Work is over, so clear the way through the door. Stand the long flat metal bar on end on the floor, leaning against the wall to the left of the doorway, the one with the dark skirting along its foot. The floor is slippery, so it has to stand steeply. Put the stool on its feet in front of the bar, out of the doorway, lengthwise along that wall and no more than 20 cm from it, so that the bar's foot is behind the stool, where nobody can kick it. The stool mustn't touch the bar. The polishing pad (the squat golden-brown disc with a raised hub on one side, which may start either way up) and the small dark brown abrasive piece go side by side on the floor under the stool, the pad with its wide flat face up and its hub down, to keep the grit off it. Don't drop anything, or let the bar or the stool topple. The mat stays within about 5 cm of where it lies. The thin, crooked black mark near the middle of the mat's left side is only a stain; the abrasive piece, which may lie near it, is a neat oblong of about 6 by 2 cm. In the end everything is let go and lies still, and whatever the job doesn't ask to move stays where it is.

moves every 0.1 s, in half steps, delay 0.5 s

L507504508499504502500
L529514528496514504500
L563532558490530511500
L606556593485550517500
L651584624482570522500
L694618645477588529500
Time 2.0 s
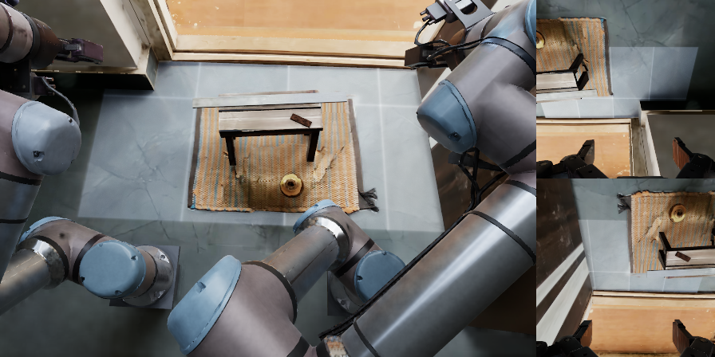C571 R578640356504587549400502505087 L409644364503589545400501505087

L662602618480572522500
L691632619479582525500
L718664615476592526500
L677638588481576520500
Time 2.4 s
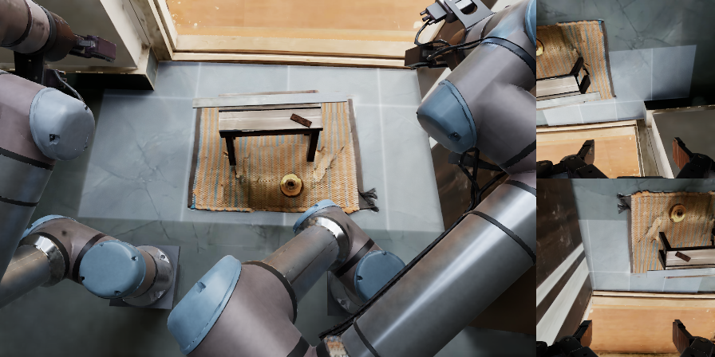C571 R578640356504587549400502505087 L416647370504591542401497516087

L706674584478588522500
L652632558483564516500
L682670552480576517500
L702704542478586518500
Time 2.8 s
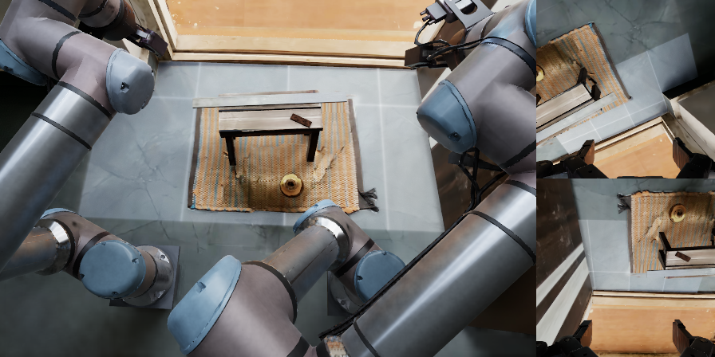C571 R578640356504587549400502505087 L437661386506595531412490547087

L666670529481570515500
L677696516481578515500
L674706501479578514500
L633664497485562513500
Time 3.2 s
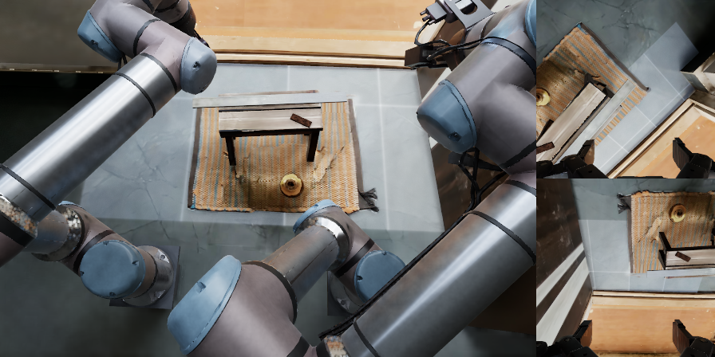C571 R578640356504587549400502505087 L459679396506598520434489574087

L629666488484560510500
L609648483487552509500
L587622483488544507500
L560588487491530505500
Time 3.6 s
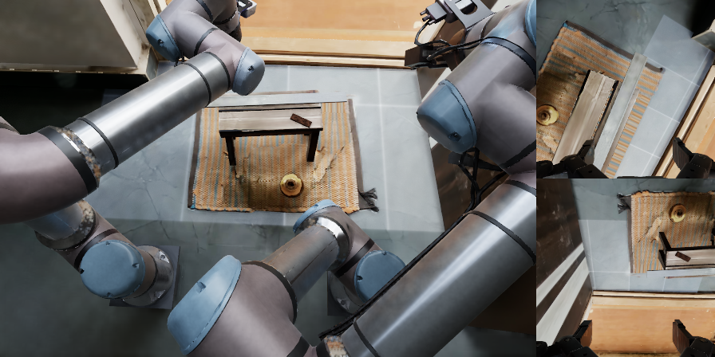C571 R578640356504587549400502505087 L481701400504599510462492592087

L538554492495518502500
L520528496497510501500
L512514499
L506506501
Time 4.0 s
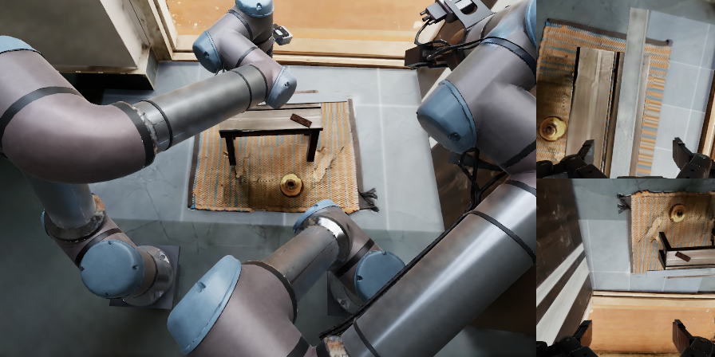C571 R578640356504587549400502505087 L496721399501600503487497599087

L504502500
hold
hold
hold
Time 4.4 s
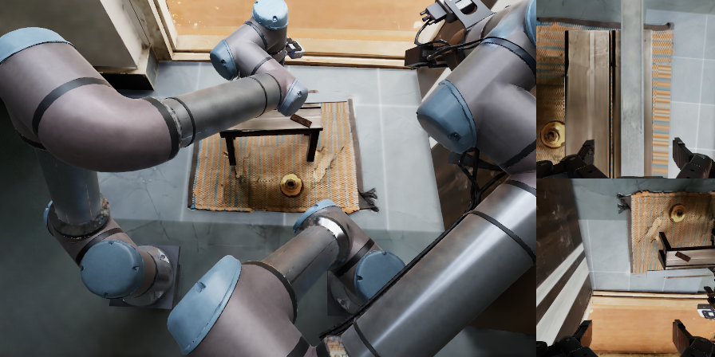C571 R578640356504587549400502505087 L502730398500600500497500600087

L502512501500500500474
L502524501500500500474
L502536501500500500474
L500544500
L498546499500500500481
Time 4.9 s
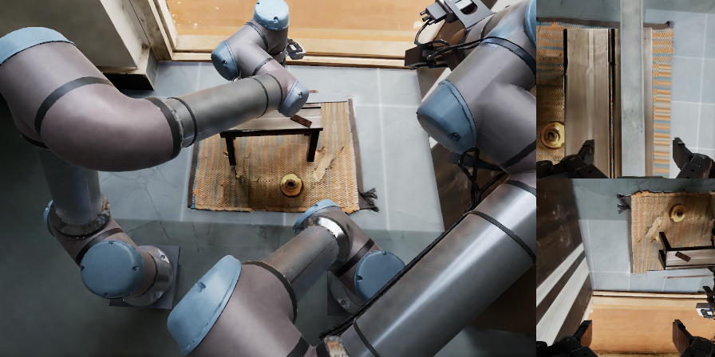C571 R578640356504587549400502505087 L502730398500600500497500600087

L498544499
L498542499
L498538499
L498530499
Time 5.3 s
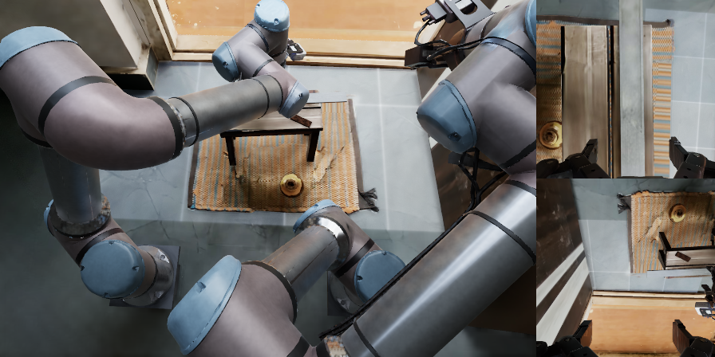C571 R578640356504587549400502505087 L503732398500600500497500600073

L498520499500500500460
L498512499500500500460
L498508499500500500460
L498506499
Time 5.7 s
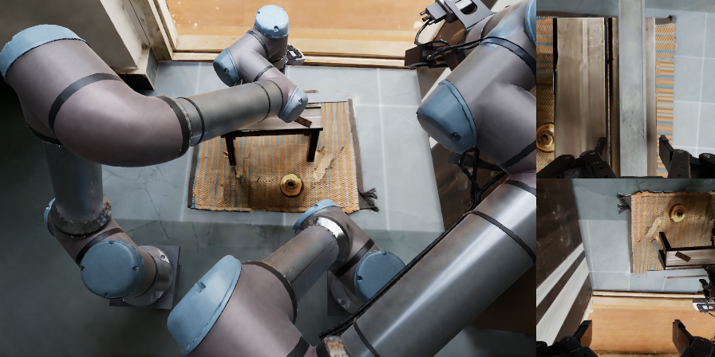C571 R578640356504587549400502505087 L503737398500600500497500600062

L498504499499500502460
L498504499499500502461
L498502499499500502466
L498502499499500502466
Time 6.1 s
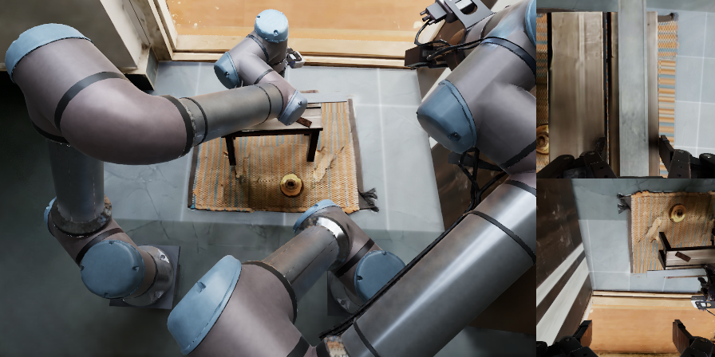C571 R578640356504587549400502505087 L503740398500600500497500600058

L498502499500500500466
hold
L498504499
hold
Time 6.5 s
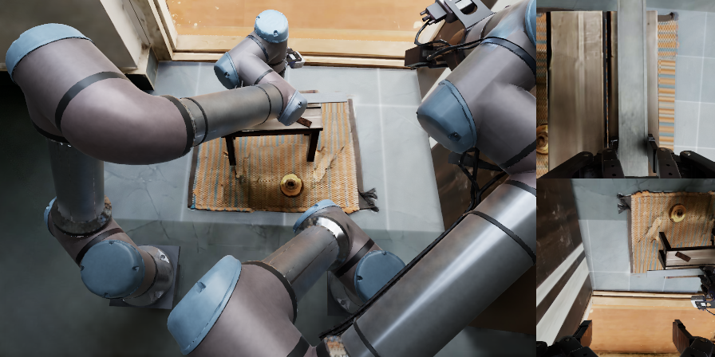C571 R578640356504587549400502505087 L503740398500600500497500600034

L498502499
L496490498
L496478498
L497466496
L498456499
L502448501
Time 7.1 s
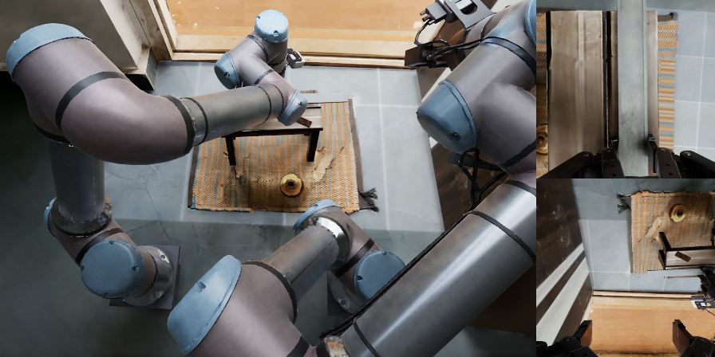C571 R578640356504587549400502505087 L503740398500600500497500600034

L501454503
L501464503
L501476503
L501484503
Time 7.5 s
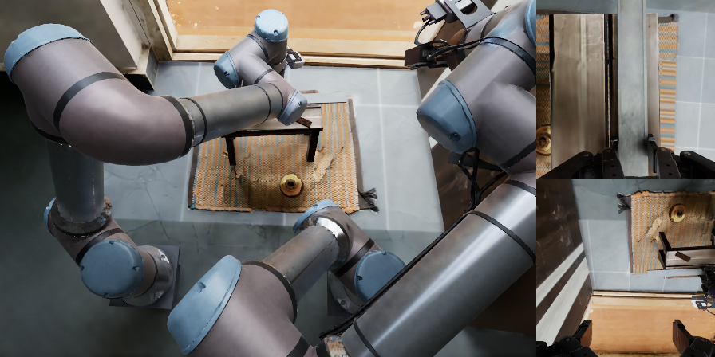C571 R578640356504587549400502505087 L502739398500600500498500600034

L501488503
L502492501
L502492501
L502494501
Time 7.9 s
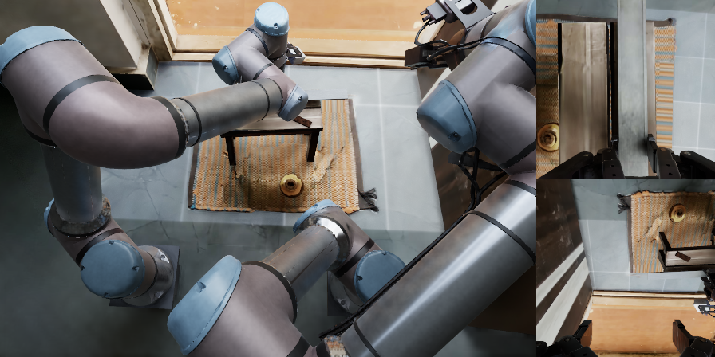C571 R578640356504587549400502505087 L502734398500600500498500600034

L501494503
L501494503
L501494503
L501494503
L502494501
L502494501
L500496500
L500496500
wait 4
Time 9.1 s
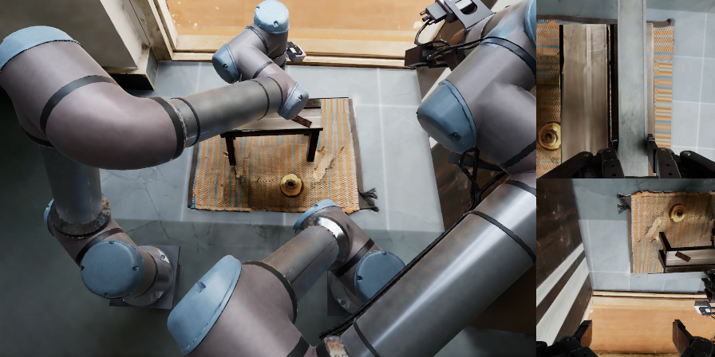C571 R578640356504587549400502505087 L502733398500600500498500600034

L494498504501498498490
L477498515501492494490
L450494533502484483490
L415490554503474472490
L378480571507464459490
L340470584511456450490
L304454588519450440490
L272438586524446434490
L317448563521458448490
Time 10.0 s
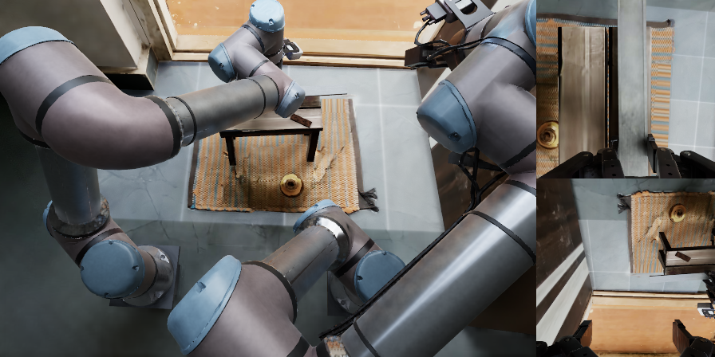C571 R578640356504587549400502505087 L500732399503600500495500600034

L296434551527458446490
L278420533533458447490
L247400515544454443490
L294416505536464455490
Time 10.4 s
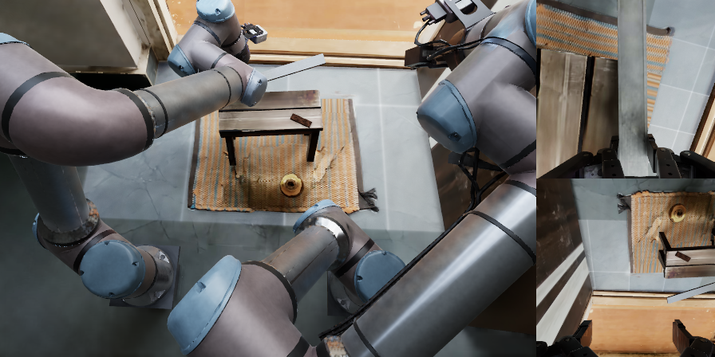C571 R578640356504587549400502505087 L483729409522597506477499597034

L283406482541464458490
L284398458545464462490
L275390436550464462490
L324410442540472473490
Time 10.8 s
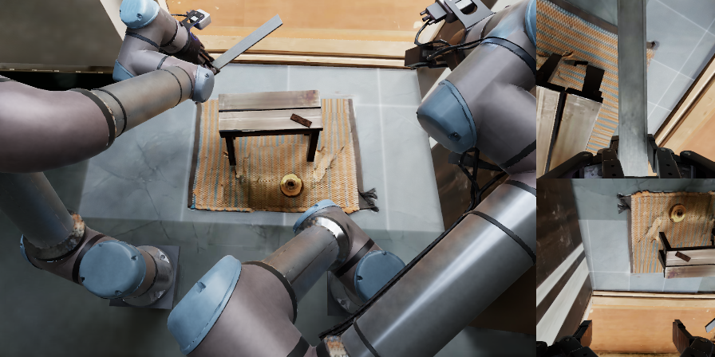C571 R578640356504587549400502505087 L458721416541588522459496591034

L333410426541474476490
L350416415540476482490
L362418409539478484490
L382428413535482488490
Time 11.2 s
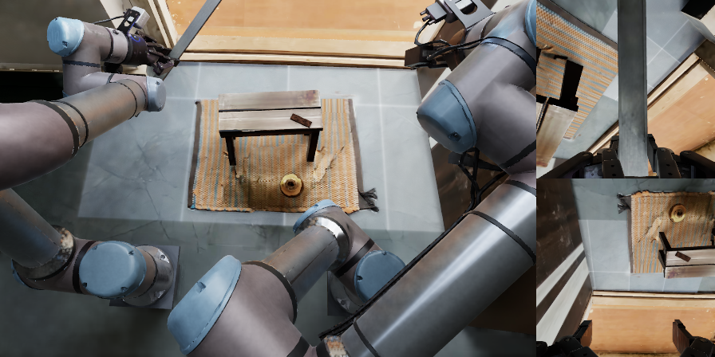C571 R578640356504587549400502505087 L431709416551574544443491582034

L413444428529486492490
L444464450518492495490
L469480469513494497490
L486490484505498498490
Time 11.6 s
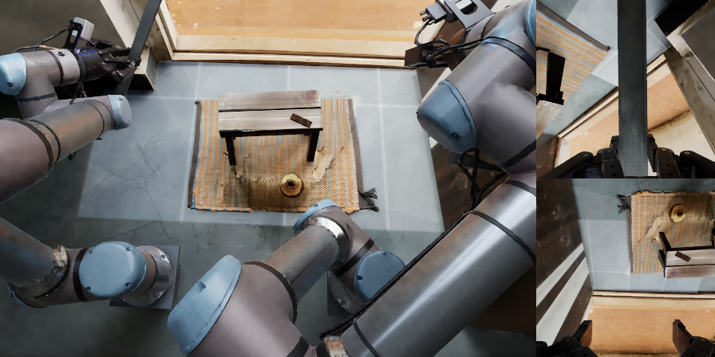C571 R578640356504587549400502505087 L410698408552558562433484572034

L493496492
L497498496
hold
hold
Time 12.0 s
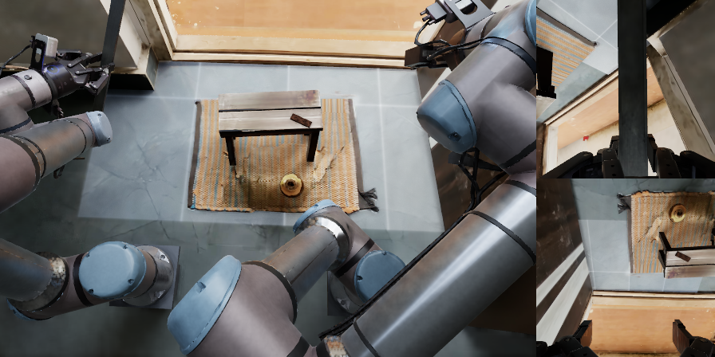C571 R578640356504587549400502505087 L398691399550548572427478565034

hold
L492502507500498500490
L471508532502490496490
L438518567505478494490
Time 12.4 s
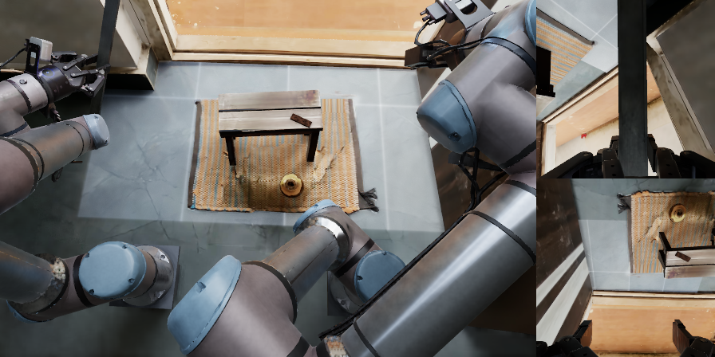C571 R578640356504587549400502505087 L397690397550546573427477564034

L396534607508466488490
L357554636511454483490
L321576655514444476490
L351568620512454479490
L335586617516450477490
L324606603520448472490
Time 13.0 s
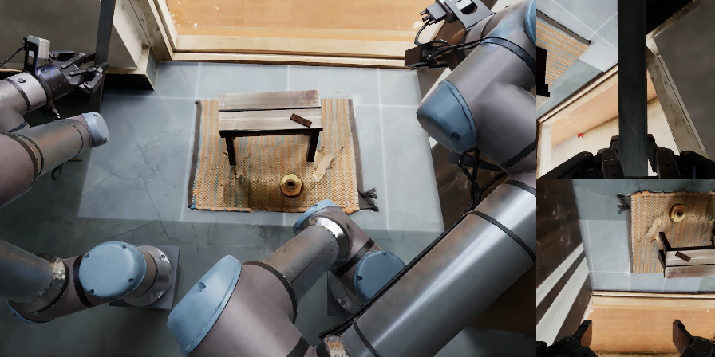C571 R578640356504587549400502505087 L394691401548545575424478562034

L310628591522444469490
L305644573526444466490
L319646546528448467490
L347634525525458472490
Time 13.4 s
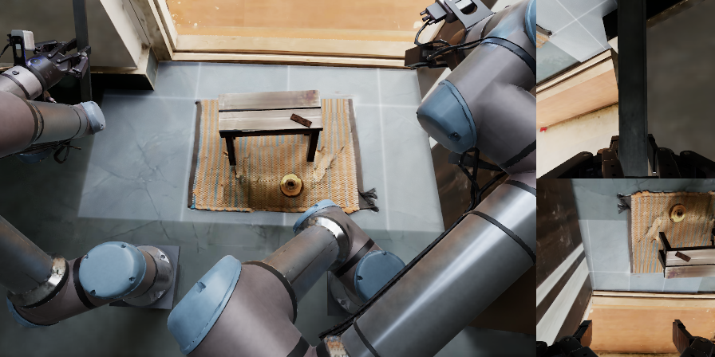C571 R578640356504587549400502505087 L376697417535538585412482544034

L386606508520468478490
L427572499514480485490
L459544497509488491490
L479524498504494496490
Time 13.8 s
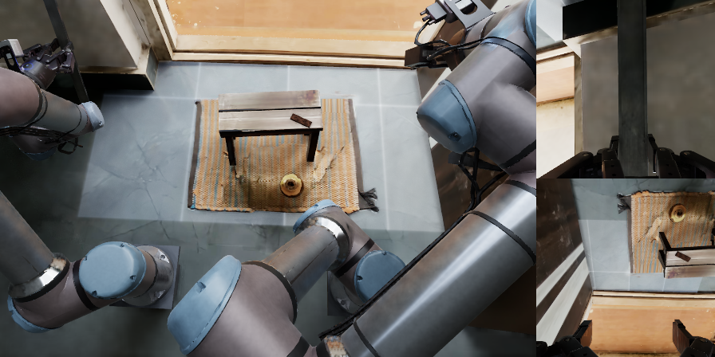C571 R578640356504587549400502505087 L354711429519527594403490523034

L489512499
L496506500
L498504499
L498504499
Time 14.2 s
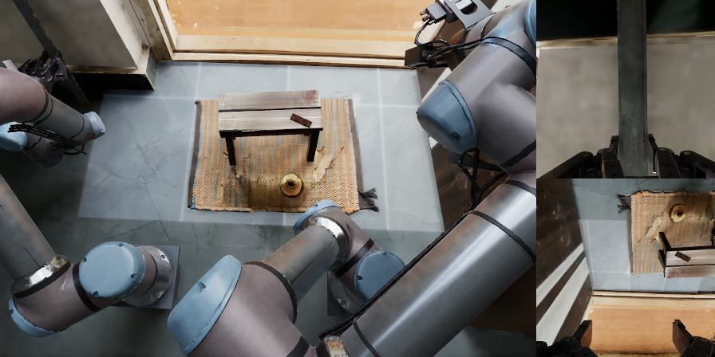C571 R578640356504587549400502505087 L339724431507517598400499508034

hold
hold
hold
hold
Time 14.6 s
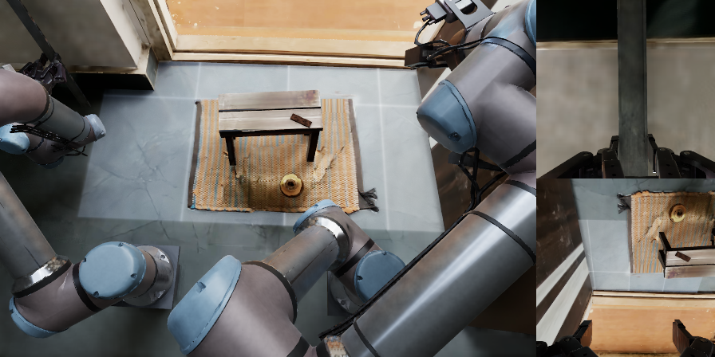C571 R578640356504587549400502505087 L337726431506516599400500506034

L500514522
L502538559
L506550579
L507546571
L506532552
L505518531
L504510515
L503506508
L503502504
hold
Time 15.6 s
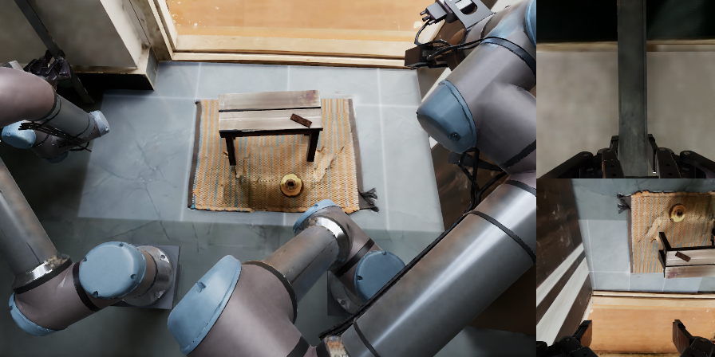C571 R578640356504587549400502505087 L337731438505516599400500506034

hold
L502500501500500500540
L502500501500500500540
L502500501500500500540
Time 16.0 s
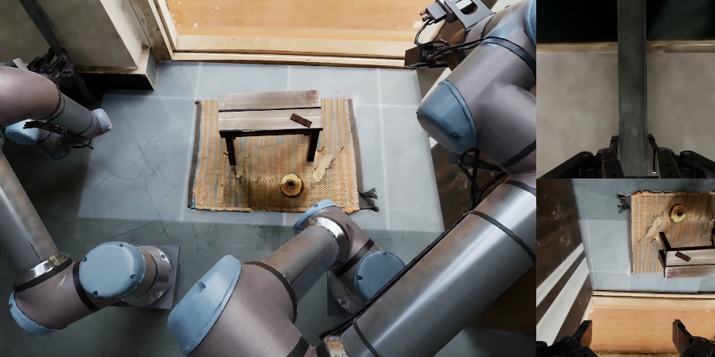C571 R578640356504587549400502505087 L337732441505516599400500506034

L502500501500500500540
L502500501500500500540
L502502501498500499537
L500494491498500499522
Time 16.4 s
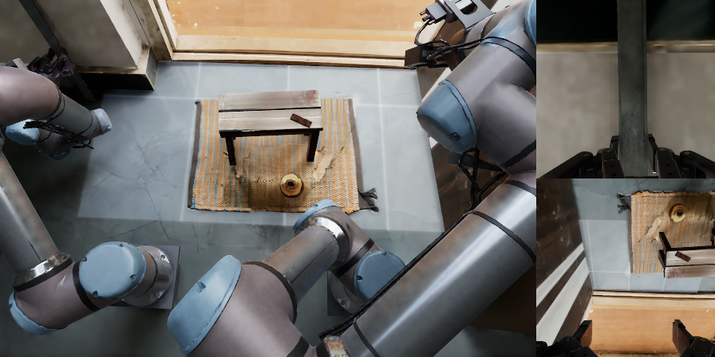C571 R578640356504587549400502505087 L337732441505516599400500506034

L500486482498500499514
L498478472498500499514
L496470467500500500508
L496468462
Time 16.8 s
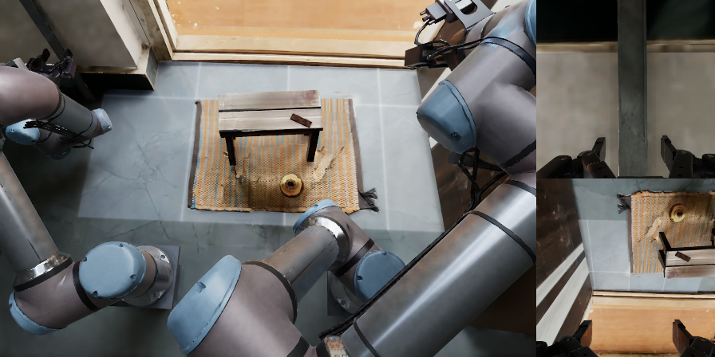C571 R578640356504587549400502505087 L338732441505515599400500505070

L497466461
L497468465
L497476474
L498484481
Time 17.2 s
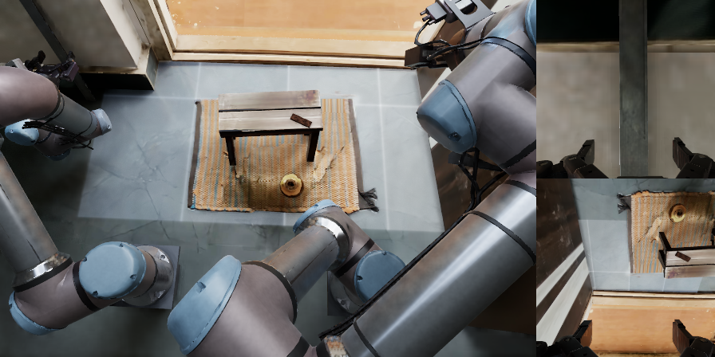C571 R578640356504587549400502505087 L338731439505516599400500505087

L498490490
L499494493
L500496496
L499496497
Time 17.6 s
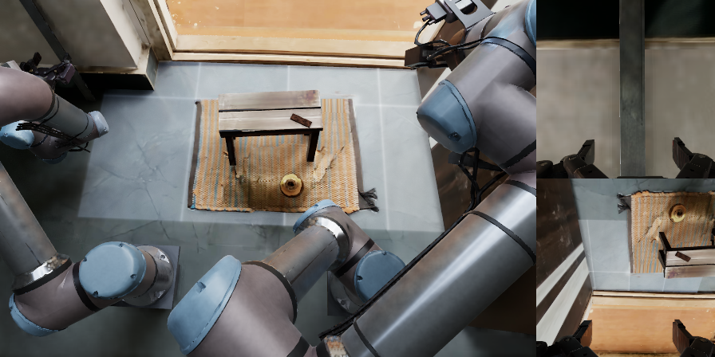C571 R578640356504587549400502505087 L337728435505516599400500505087

L499496497
hold
hold
L514494503496502498500
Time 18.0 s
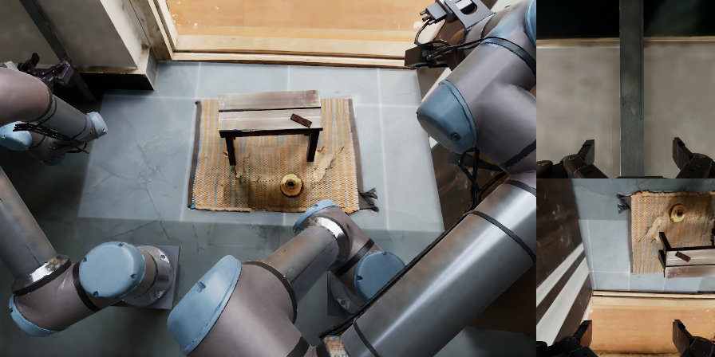C571 R578640356504587549400502505087 L337726434505516599400500505087

L553488511488508496500
L612482517475518492500
L678476515459528489500
L739476496446538487500
L779480464436546486500
L728486459447538489500
L732494428445538493500
L720502403447538494500
L704508389449536495500
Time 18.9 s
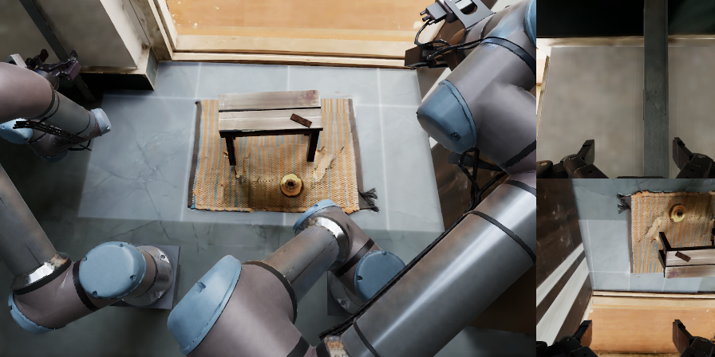C571 R578640356504587549400502505087 L348724435512524596401504511087

L666510399459530497500
L613508424471520499500
L569506451482512500500
L536504473491506500500
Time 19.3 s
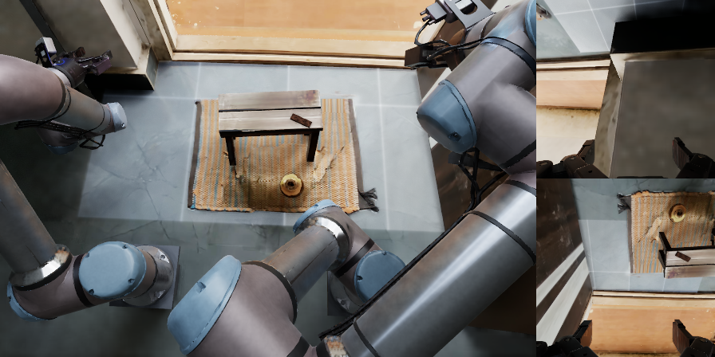C571 R578640356504587549400502505087 L378722431529545585404513526087

L516502486496504500500
L508502493
L504502497
hold
